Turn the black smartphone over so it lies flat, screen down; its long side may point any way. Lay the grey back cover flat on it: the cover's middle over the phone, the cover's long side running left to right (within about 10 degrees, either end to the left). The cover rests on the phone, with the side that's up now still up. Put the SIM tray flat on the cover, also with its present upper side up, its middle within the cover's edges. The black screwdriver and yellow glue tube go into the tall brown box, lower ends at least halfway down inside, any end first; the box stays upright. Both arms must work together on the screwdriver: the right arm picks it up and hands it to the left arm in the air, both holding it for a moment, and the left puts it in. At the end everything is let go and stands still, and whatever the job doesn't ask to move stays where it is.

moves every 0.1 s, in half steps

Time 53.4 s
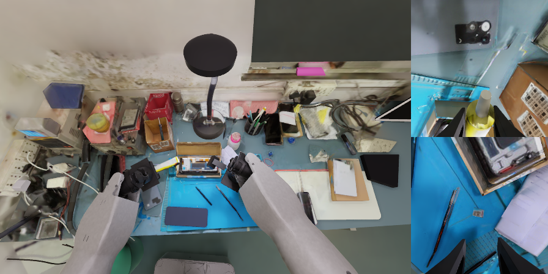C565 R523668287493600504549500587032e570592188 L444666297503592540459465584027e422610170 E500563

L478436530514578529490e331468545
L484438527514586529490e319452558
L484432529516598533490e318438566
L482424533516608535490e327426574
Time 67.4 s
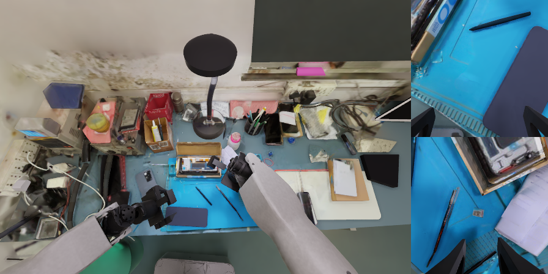C565 R523668287493600504549500587032e570592188 L463673266545585527548502412089e366588180 E500563

L456510507494422496500e535558395
L451508515496414498500e553564394
L449510515496408496500e573568391
L447510514494404496500e595570393
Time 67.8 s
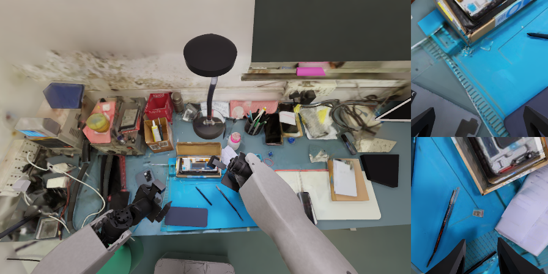C565 R523668287493600504549500587032e570592188 L453672274529584547582503444089e373597167 E500563

L446518506492402497500e615570398
L452518503492404495500e630566413
L457516509494406494500e644558432
L455512513496404494500e659550449
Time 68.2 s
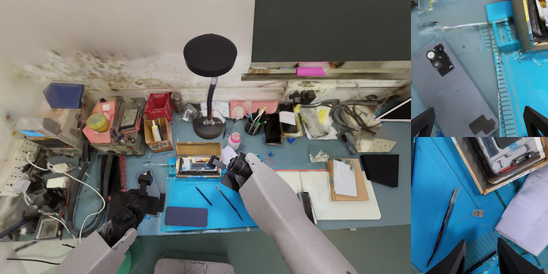C565 R523668287493600504549500587032e570592188 L444673277503584554600502490089e390607155 E500563

L449514519496400494500e678542464
L451518519496394494500e699534481
L463530513496414494500e678524492
L474544506496432494500e654514498
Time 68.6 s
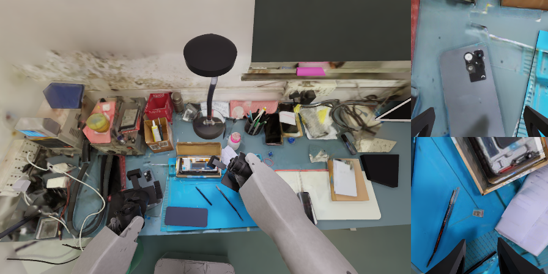C565 R523668287493600504549500587032e570592188 L436674282483583552596501530089e410612152 E500563

L486548497496454494500e622508500
L499544492496474496500e590502498
L514526493496490496500e550498499
L516508495
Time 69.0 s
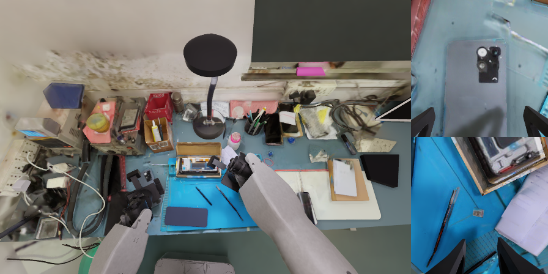C565 R523668287493600504549500587032e570592188 L436680281476585547589500545089e425613152 E500563

hold
hold
hold
hold
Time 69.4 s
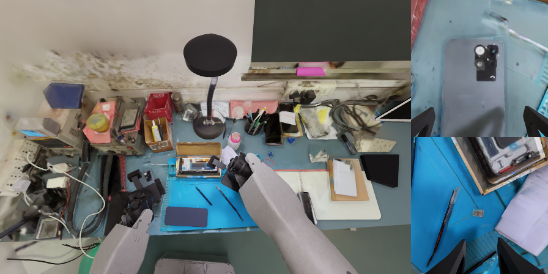C565 R523668287493600504549500587032e570592188 L436680281476585547589500545089e425613152 E500563

hold
L496504502
L492510505
L488516503
L486516503e518498499
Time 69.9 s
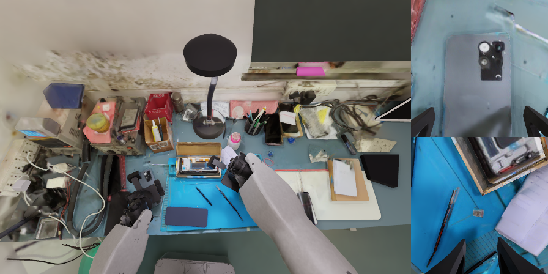C565 R523668287493600504549500587032e570592188 L434683281477585547590500544089e425613152 E500563

L490508505e524498496
L494506500
L516504497
L514502497
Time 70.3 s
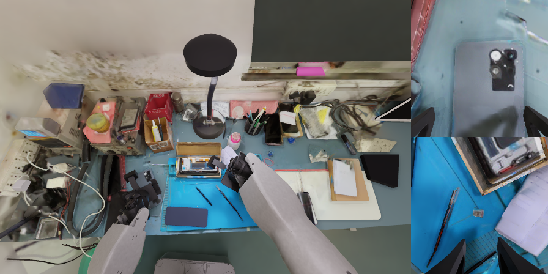C565 R523668287493600504549500587032e570592188 L431684282476585547589501545089e426613152 E500563

L506498500
L504498500
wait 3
L504502500502502500500
L506504502
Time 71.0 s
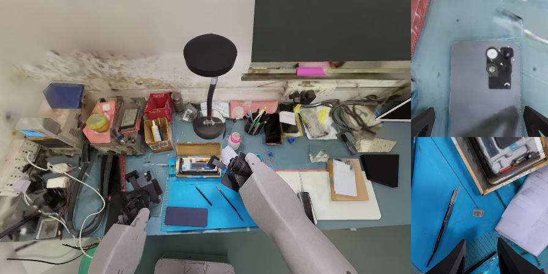C565 R523668287493600504549500587032e570592188 L432685282477585547590500545089e426613152 E500563

L504504500
L502504502
L500504502e514498499
L500506502e516498499
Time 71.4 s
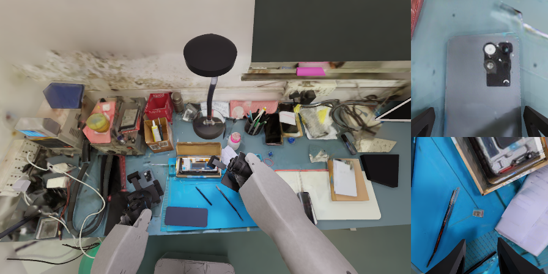C565 R523668287493600504549500587032e570592188 L433687282477585548590500544089e427613152 E500563

L506506502
L502508500
L498506502
L500500500
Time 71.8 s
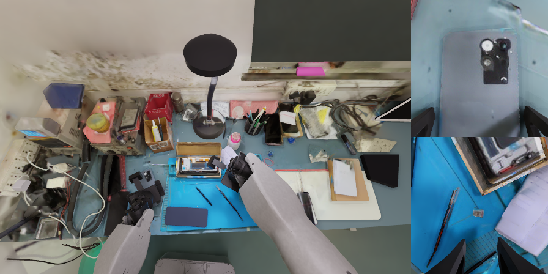C565 R523668287493600504549500587032e570592188 L434688281476585548590501544089e429612152 E500563

hold
hold
hold
L500498502500500500470
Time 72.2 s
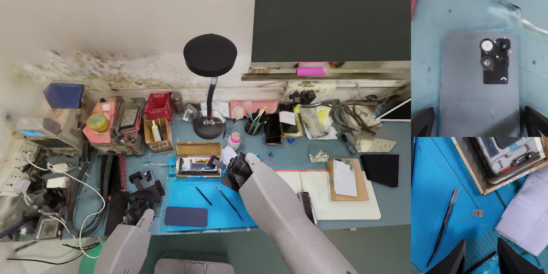C565 R523668287493600504549500587032e570592188 L434688281476585548590501544083e429612152 E500563

L500498502500500500470
L502500500500500500482
L498498500500500500491
L498498498500500500491
L500498498500500500491
L502480500
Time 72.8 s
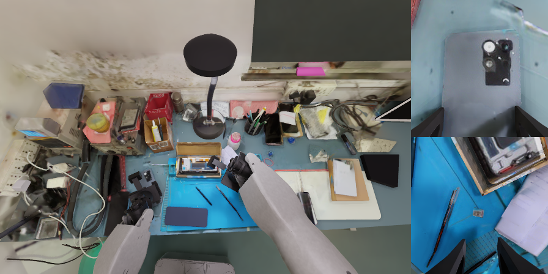C565 R523668287493600504549500587032e570592188 L433688281476585548590501544069e429612152 E500563

L500460502
L508440495500504500490
L515430489500510502490
L526450476500536502490
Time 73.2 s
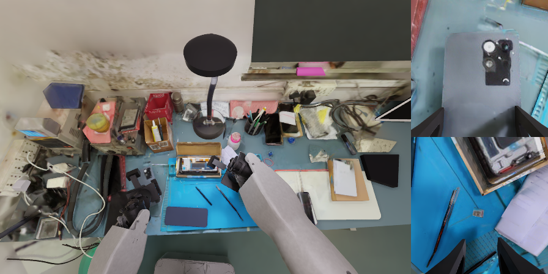C565 R523668287493600504549500587032e570592188 L438677282481585550593498538069e427613150 E500563

L532472470500560502490e404498466
L530490464500572506490
L509496461501570510490
L522494462501576508490e325468524
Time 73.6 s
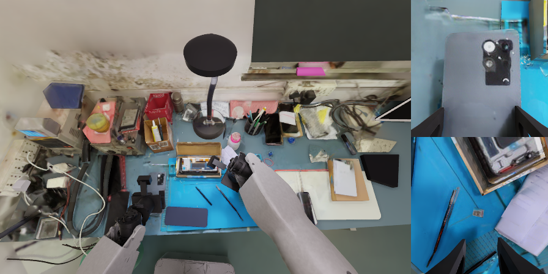C565 R523668287493600504549500587032e570592188 L446676275503585553600497499069e409612146 E500563

L541492459502584506490e319454546
L549490457502594506490e314440571
L553488456502602506490e316428593
L555490450503610508490e323416612
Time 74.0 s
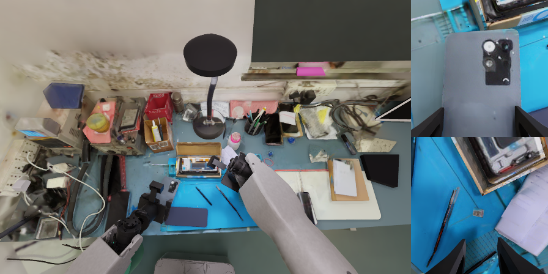C565 R523668287493600504549500587032e570592188 L457676270524584549592496462069e390607153 E500563

L552492444503616508490e338408627
L544494445503620510490e357404638
L541492447503620510490e385404642
L539492449505618510490e415410642
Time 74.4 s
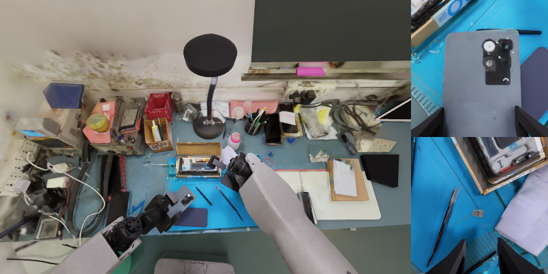C565 R523668287493600504549500587032e570592188 L468675262545583533563497422069e374598167 E500563

L541494449505618508490e443418638
L541498449505620508490e469428636
L545500451505622508490e495436635
L534512464505598508490e511454609
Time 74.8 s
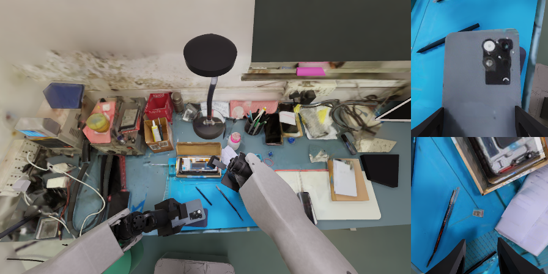C565 R523668287493600504549500587032e570592188 L476675254555583510519498402069e370591182 E500563

L521522479505574508490e522470583
L508522497505546508490e522484553
L505512516504514504490
L505498520
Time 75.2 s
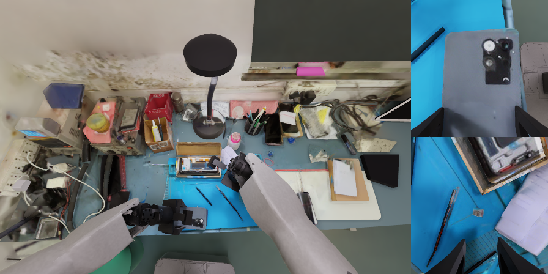C565 R523668287493600504549500587032e570592188 L478679253553584496492500400069e373588191 E500563

L502500504
hold
hold
hold
L502508504
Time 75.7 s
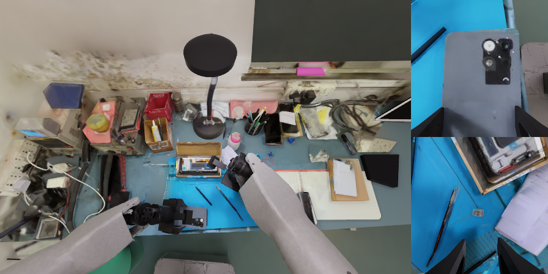C565 R523668287493600504549500587032e570592188 L478679253553584496492500400069e373588192 E500563

L504516506502498500490
L504520504
L506514500
Re485508493 L504512500
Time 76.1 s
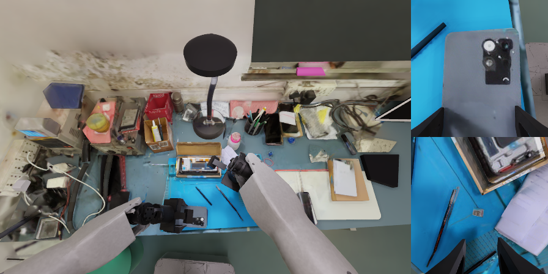C565 R523667288493600504549500587032e570592188 L478683254554584496493500400069e375589191 E500563

Re483510491 L502510502
R494502496 L502508502
R489506491 L502506500
R496500496 L502504500502500500517
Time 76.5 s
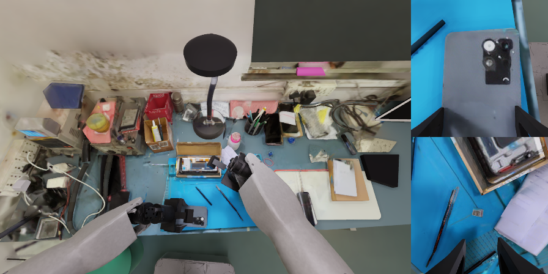C565 R523668287493600504549500587032e569593187 L478684254554584496493500400070e376590191 E500563

R504496502 L500502500502500500517
R504494504 L500500500500500500513
R504496502
hold
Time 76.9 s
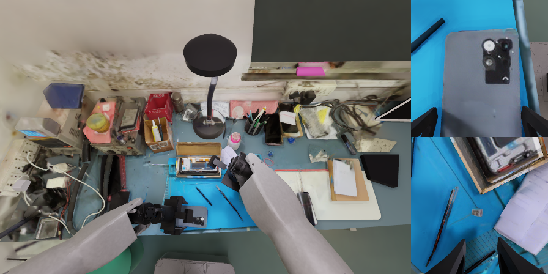C565 R523668288493600504549500587032e569593187 L478685254554584497493500400084e376590191 E500563

L502498502
hold
R498508500 L500474500
R500518498500504502500 L498450500
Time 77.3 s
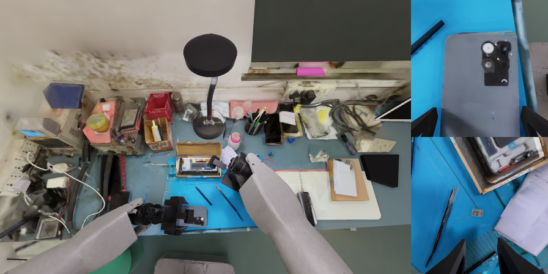C565 R523668288493600504549500587032e567594187 L479683253554584496493500400084e375589191 E500563

R500532494500506502500e465522482 L474424504502492500500
R497542490500508502500e456526477 L443412512502482500500
R491552485498508502500 L395428523502470498500
R485554481496506502500 L369452523502462498500
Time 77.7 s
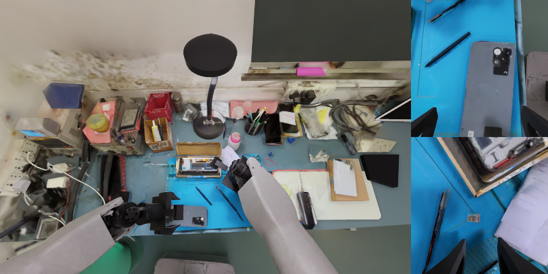C565 R524676287493600505554499584032e561598184 L470666259557582507508503400084e363584186 E500563

R491540489498506502500 L356474508498460500500
R496528496500506502500 L360478498496462500500
R498516500e471510490 L368470505498462498500e431462427
R500512500500504502500e471510490 L369464513500460500500e439460428
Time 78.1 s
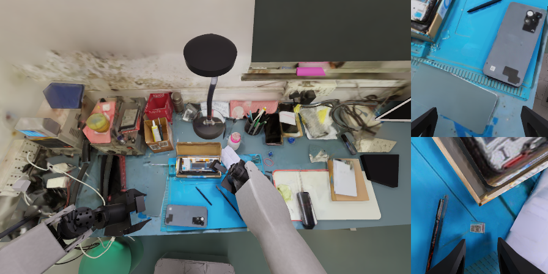C565 R524681287492600506557500582032e557600183 L443660262553582522535502406084e348576174 E500563

R494508496 L388468508498466498500
R491504493 L407480492496474498500
R496500496 L433490493498482500500
L456492497498488500500
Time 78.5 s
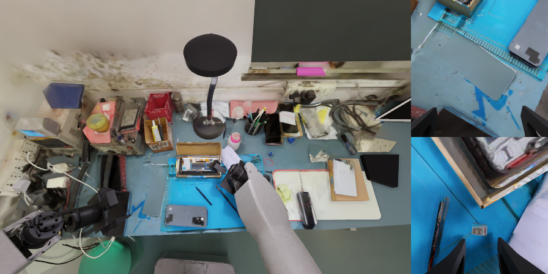C565 R523682286492599506557500582032e555601182 L426656263549582530550501414084e341570166 E500563

Re488502495 L480492499500494500500
Re488502495 L498494498
R496500498 L502494500
hold
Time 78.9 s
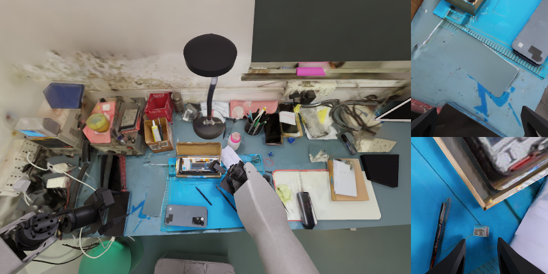C565 R523683286491599505557501582032e553601181 L425656263549582531552501415084e340569165 E500563

R504496504
R502496504
R502496502
hold
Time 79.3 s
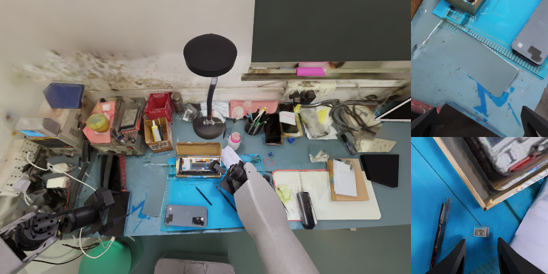C565 R523682286491599505557501582032e553601181 L425656263549582531552501415084e340569165 E500563

hold
hold
R498504500502502500500
R498510500502506500500
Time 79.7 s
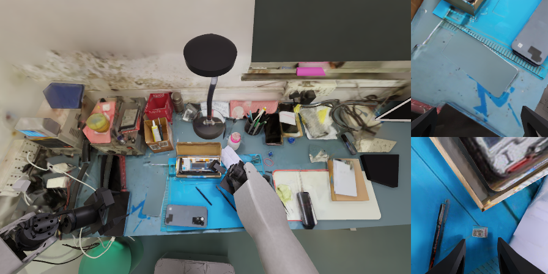C565 R523683287491599507558500581032e553602181 L425656263549582531552501415084e340569165 E500563

R496514498502506502500
R494516494
R496514496500504500500e470506494
R498512498e468506494
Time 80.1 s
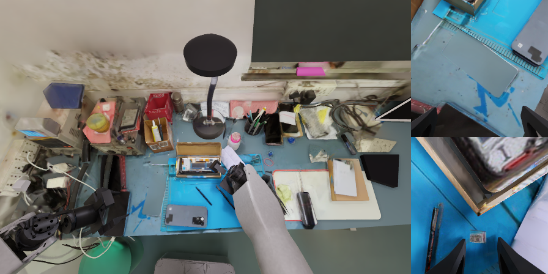C565 R524685287492599508561498579032e549603180 L425656263549582531552501415084e340569165 E500563

R492512497
R487512493
R494512496
R500510500
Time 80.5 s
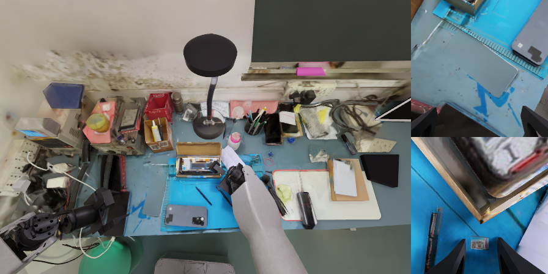C565 R523688287492599508561499579032e546603180 L425656263549582531552501415084e340569165 E500563

R500510500
R500500500
R500500500
hold
hold
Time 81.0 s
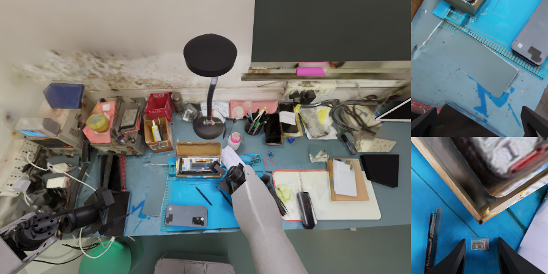C565 R523688286491599507561500579032e546603180 L425656263549582531552501415084e340569165 E500563

R500500500500500500480
R502502500500500500480
R504500502502500498490
R506500502
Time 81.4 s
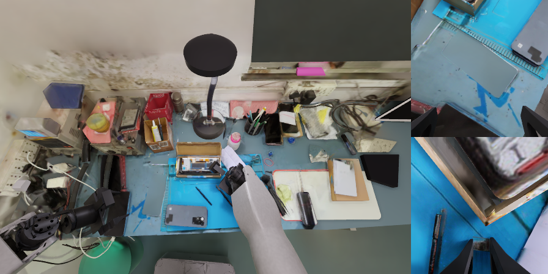C565 R522688286490599506561501579017e546603180 L425656263549582531552501415084e340569165 E500563

R504498502
R506498502
R504484500500500498506
R504468502
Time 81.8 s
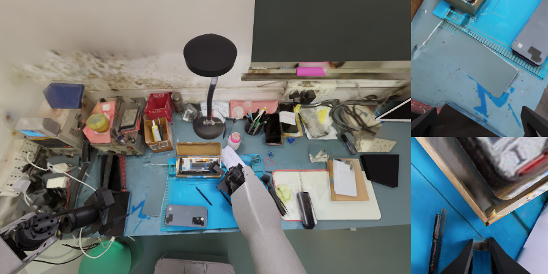C565 R521687286491599507561500579017e546603179 L425656263549582531552501415084e340569165 E500563

R502448500
R506436502e515502487
R510456501e505504490
R504484500
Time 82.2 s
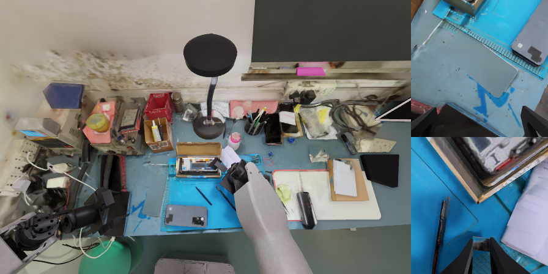C565 R523677287492599508561499579017e549604178 L425656263549582531552501415084e340569165 E500563

R498500494
R496500494
R498498496
R498498498
hold
hold
R498496500
R498496500
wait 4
R479490485
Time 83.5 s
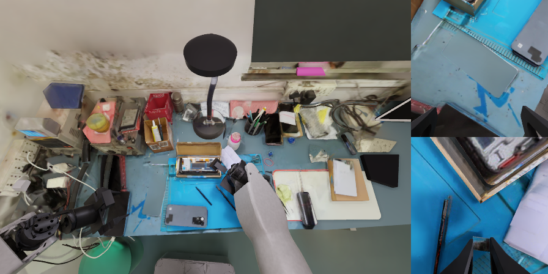C565 R523678286492599507561499579017e548604177 L425656263549582531552501415084e340569165 E500563

R460484471
R428490447500494502500
R415500432500490500500e456524441
R405504424498488500500e443524436
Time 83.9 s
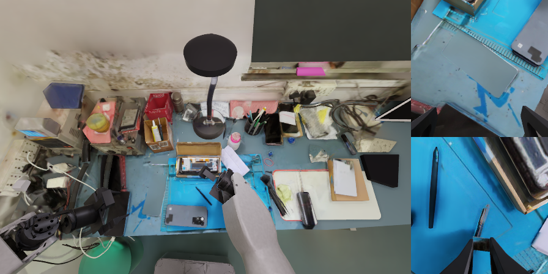C565 R511676277493599507558498581017e545607170 L425656263549582531552501415084e340569165 E500563

R390506421498486502500
R391500425498486504500
R407498432500488500500e444514444
R411498432500490500500e434512440
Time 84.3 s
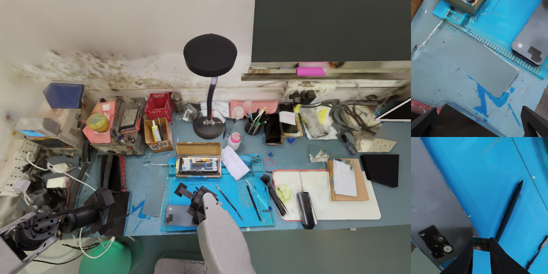C565 R492676264492600506551499586017e535610160 L425656263549582531552501415084e340569165 E500563

R401500429500490502500
R418518440498490504500
R455534465e437500464
R491530493e442498474
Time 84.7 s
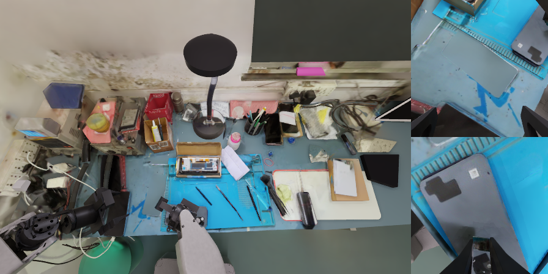C565 R478679255490599505547500588017e525612153 L425656263549582531552501415084e340569165 E500563

R500522496
R489512491
R498512496
R500512498e469496490
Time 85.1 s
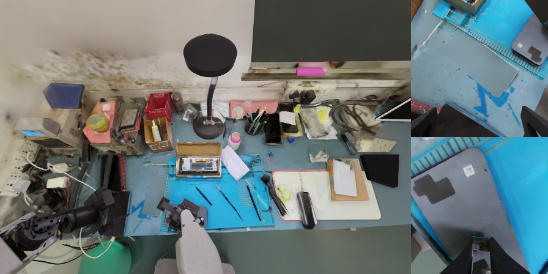C565 R478682255490599506547499588017e521611151 L425656263549582531552501415084e340569165 E500563

R498510498e465494488
R494504494500500500514
R489502491498498502514
R500502496500498500510
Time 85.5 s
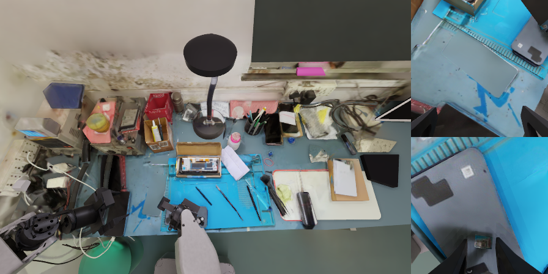C565 R478683255490599506547499588029e517611150 L425656263549582531552501415084e340569165 E500563

hold
hold
hold
R502482498
R502464498
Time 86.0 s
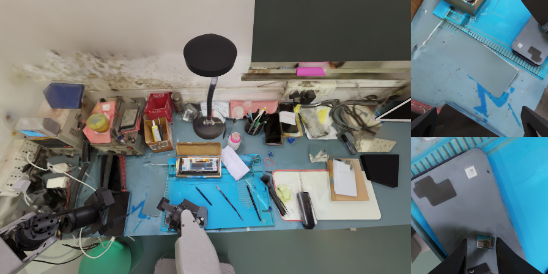C565 R477682254490599505546501589029e517611150 L425656263549582531552501415084e340569165 E500563

R504440500
R514428505e503498492
R545426511506506506500e506500476
R567430509511512513500
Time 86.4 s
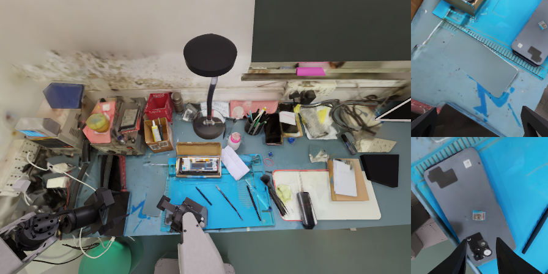C565 R482669255487599508548499588029e519612147 L425656263549582531552501415084e340569165 E500563

R586444504511514519500
R608460503511514519500
R621464506513516519500e525500456
R615464506515516519500e519500461
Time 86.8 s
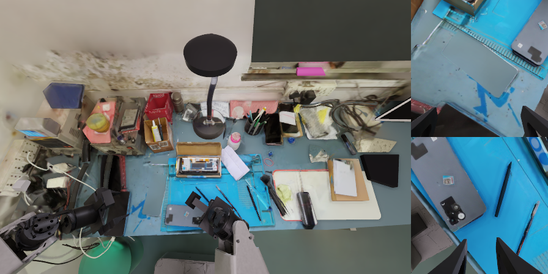C565 R504660257475595518558499582029e525613140 L425656263549582531552501415084e340569165 E500563

R588466502513512517500
R564470502509508515500
R542480501507506512500
R532484504505504508500
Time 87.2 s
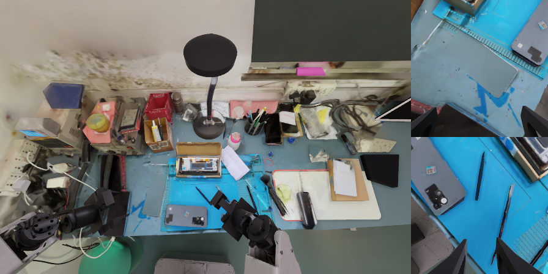C565 R516656258467591526563501578029e527613136 L425656263549582531552501415084e340569165 E500563

R516490501
R504494500
R498494500
R498496500
R498494500
R498494500
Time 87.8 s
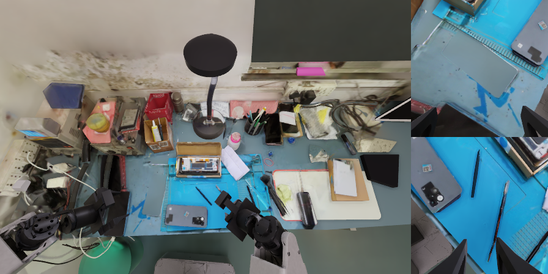C565 R518655258467590527563500577029e528613136 L425656263549582531552501415084e340569165 E500563

R498496500
hold
hold
hold
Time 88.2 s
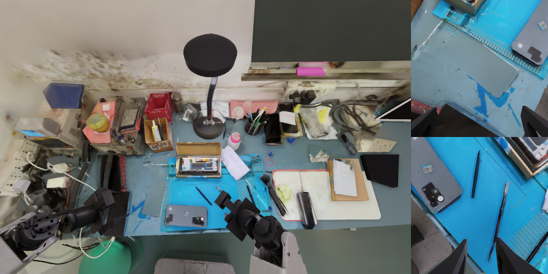C565 R518655258467590527563500577029e528613136 L425656263549582531552501415084e340569165 E500563

hold
hold
hold
hold
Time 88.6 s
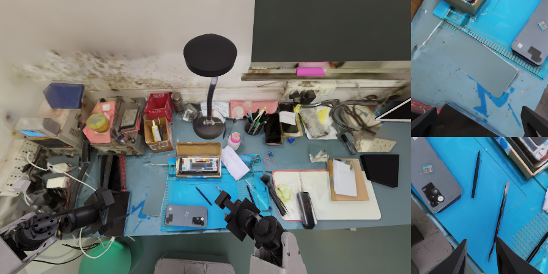C565 R518655258467590527563500577029e528613136 L425656263549582531552501415084e340569165 E500563

hold
hold
hold
hold
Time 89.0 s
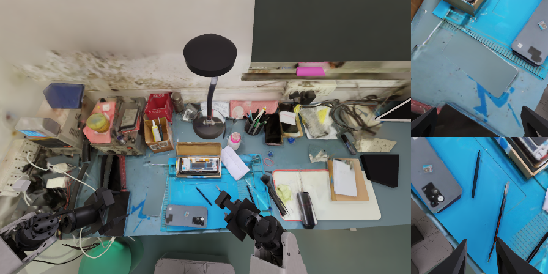C565 R518655258467590527563500577029e528613136 L425656263549582531552501415084e340569165 E500563

done
